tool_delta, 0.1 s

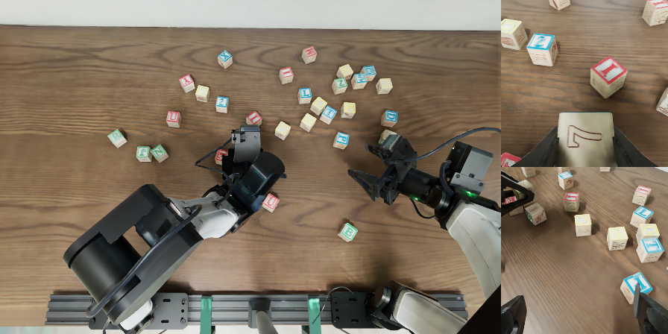R 250 648 237, -68 47 57, 64 0 77, 68. L 0 718 304, -3 50 87, 100 1 2, 30. Camera 787, 2 95 32, 100 -2 0

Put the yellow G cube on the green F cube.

R500500500500500500501 L494506508497499501484
